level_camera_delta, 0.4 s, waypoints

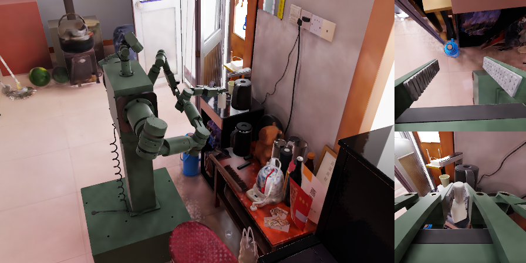R 151 973 1870, 59 34 74, 79 -1 -62, 18. L -132 1136 2052, 25 96 11, 37 1 -93, 85. Camera 1385, 0 56 83, 100 0 0

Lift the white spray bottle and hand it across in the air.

R500493514500500501482
